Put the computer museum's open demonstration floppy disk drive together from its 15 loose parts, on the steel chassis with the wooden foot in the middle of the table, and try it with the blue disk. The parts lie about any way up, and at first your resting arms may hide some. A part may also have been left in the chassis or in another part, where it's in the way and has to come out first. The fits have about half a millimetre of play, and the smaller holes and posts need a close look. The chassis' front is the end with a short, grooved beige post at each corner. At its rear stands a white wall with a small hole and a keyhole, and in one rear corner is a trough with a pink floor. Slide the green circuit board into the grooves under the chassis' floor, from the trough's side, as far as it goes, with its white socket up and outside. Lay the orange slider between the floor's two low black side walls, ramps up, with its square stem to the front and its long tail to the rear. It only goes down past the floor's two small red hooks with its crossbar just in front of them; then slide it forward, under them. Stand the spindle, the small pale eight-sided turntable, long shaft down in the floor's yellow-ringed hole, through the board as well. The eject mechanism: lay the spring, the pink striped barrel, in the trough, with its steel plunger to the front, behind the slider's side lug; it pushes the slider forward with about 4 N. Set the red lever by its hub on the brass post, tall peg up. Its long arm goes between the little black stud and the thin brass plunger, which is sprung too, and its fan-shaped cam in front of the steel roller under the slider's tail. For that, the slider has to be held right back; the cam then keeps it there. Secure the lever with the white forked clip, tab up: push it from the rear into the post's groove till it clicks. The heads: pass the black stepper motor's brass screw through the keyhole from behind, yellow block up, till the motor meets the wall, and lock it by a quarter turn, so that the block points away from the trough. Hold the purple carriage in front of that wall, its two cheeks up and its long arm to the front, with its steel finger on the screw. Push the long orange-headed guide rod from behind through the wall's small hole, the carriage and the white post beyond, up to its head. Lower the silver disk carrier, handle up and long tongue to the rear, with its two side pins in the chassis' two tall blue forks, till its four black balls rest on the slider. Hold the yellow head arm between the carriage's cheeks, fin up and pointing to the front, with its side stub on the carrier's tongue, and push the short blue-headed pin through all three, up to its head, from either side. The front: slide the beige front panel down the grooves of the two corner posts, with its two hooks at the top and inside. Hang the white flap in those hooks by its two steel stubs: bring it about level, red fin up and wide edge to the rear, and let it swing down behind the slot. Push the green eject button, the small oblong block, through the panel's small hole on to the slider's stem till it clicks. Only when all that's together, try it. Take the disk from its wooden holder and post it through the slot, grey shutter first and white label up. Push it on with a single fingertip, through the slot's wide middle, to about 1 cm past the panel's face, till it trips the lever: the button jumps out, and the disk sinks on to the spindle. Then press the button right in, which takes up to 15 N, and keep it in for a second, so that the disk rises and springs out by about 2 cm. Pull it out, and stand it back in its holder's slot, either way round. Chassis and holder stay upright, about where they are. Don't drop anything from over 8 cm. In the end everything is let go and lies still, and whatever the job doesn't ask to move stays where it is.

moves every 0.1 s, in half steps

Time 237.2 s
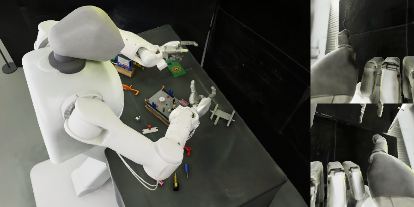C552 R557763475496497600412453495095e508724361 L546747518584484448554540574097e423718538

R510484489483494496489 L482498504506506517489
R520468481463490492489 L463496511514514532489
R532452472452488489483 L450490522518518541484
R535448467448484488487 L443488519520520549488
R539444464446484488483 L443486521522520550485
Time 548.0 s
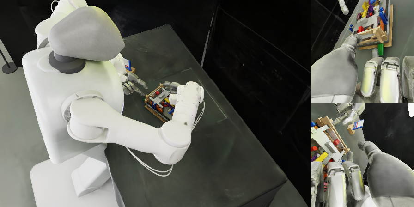C552 R515768479418530550458411483024e514713370 L488786486581525447471596502040e405703547

L492488508525532486490
L491486512533538484500
L491486512537540483500
L491486512539540481500
L491486512539538481500
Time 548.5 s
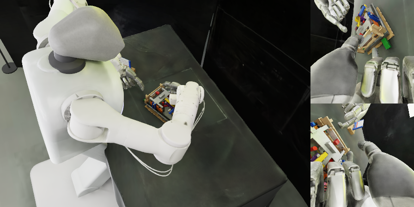C552 R515768479418530550458411483024e514713370 L485782489563534430495591540034e404696548

L495486514541536482500
L497486515543536482500
L501490512543536482500
L505492511544534479500
L509502510546532479500
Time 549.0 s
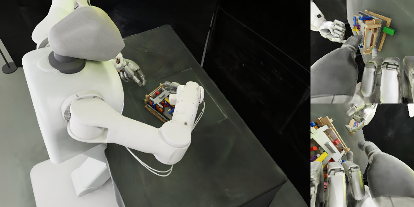C552 R515768479418530550458411483024e514713370 L485780492546555430529565570034e408689547

L513510511549530480500
L512526507549526480500
L514540505550524478500e570520482
L503556493547522475500e483602506
L494566483545520471500
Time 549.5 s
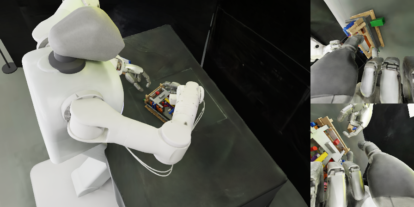C552 R515768479418530550458411483024e514713370 L488787492544571445555527579034e419692545

L484566485544516467500e402660502
L479566480542516461500e407652487
L480550492532508472500e429608486
L482532502521502483500e452562489
L487516505507500496500e478522495
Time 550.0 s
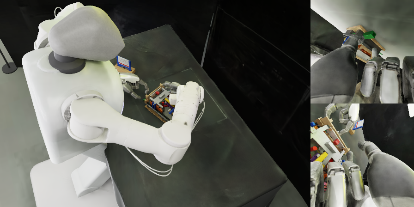C552 R515768479418530550458411483024e514713370 L485797489553573457565497576034e406716544

L497502503
L500500500
hold
hold
L512512489500500500495
L524524478502502501495
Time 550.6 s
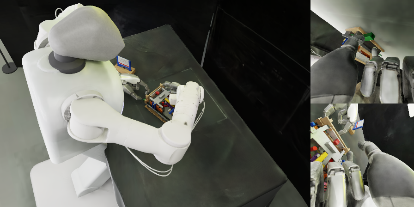C552 R515768479418530550458411483024e514713370 L487799487553574458565497576030e406718543

L518520481
L512516489e487530489
L508516492e475534489
L501518494
L501508496500500500492
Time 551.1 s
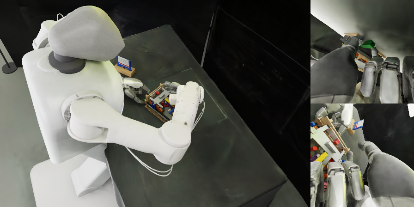C552 R515768479418530550458411483024e514713370 L489803485552574458565497576026e406724540

L502500500500500500492
L502500500500500500492e472516494
L500500500500500500495e466520494
L494504501500500500484
L498502500500500500486
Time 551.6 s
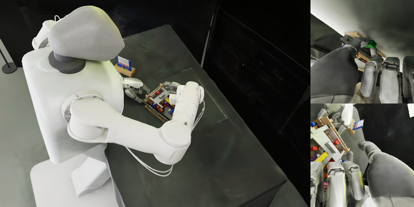C552 R515768479418530550458411483024e514713370 L490803485553574458565497576014e403726540

L498502499500500500489
L498502500500500500489e478512495
L491488506500500500489e465504500
L484476512
L487472515
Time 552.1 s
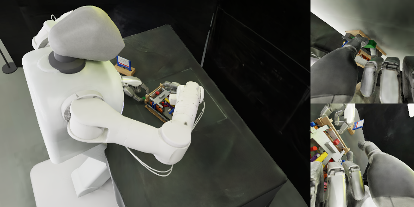C552 R515768479418530550458411483024e514713370 L488801486553574458565497576014e399726540

L491470514
L496484509e471498501
L499496504e481506496
hold
hold
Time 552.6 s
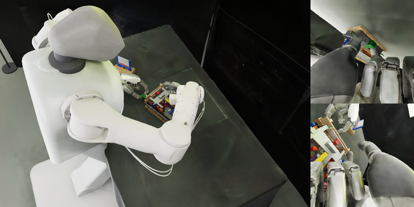C552 R515768479418530550458411483024e514713370 L487797487553574458565497576014e395724541

hold
R497496503511496485500
R496492507520490471500
R494490508526486461500e504480489
R492488510531484456500e503478487
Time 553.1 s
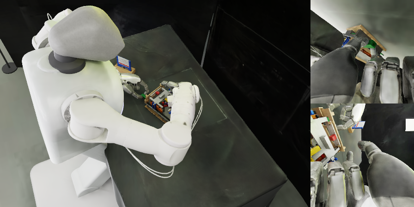C552 R514766481423541549440428465024e514711368 L487797487553574458565497576014e394723541

R494486510533484455500 L514480517501508514490e483484506
R494486510533484455500 L527460535502516528490e485462516
R494488510531484456500 L533444546492520537490
R492488510531486456500 L538432547483524541490
R492488510533486455500 L537430535470522532490
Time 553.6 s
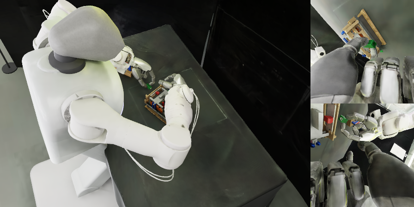C552 R512763484437556554425474439024e514711365 L494784497520580443575525562014e394714545

R492488510533484455500 L534434521459520526490
R490488511531484456500 L531442511453518519490
R490488511531484456500e504494507 L530444503449516510490
R492488510533484455500e505494511 L525452502449516504490
R494488512532484453500 L523456503451514499490
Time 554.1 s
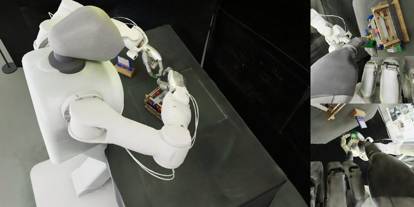C552 R510759487455562564436527428024e514711366 L502769499499547412578556529014e402714545

R493490512530484454500 L517466502459512499490
R490488511531484456500 L513474501469510497490
R492490508525486465500 L506486499483504498490
R496494507520490473500
R497498505511496485500
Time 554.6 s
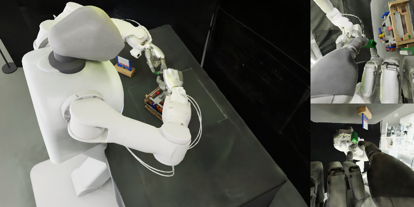C552 R509757490467559574460562433024e514713369 L504765500494530405580559513014e406716544

hold
hold
hold
R496508507
R491514516
R490516519500500502500
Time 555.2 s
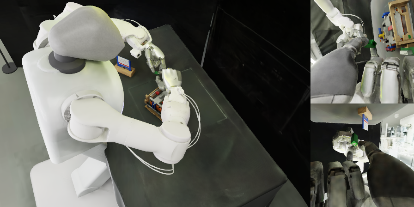C552 R507759492467559574460562433024e514714372 L504765500494529405580559513014e406716544

R488518519
R488518521502500501500
R490518521
R494510510500500502491
R499500502500500502491e495514495
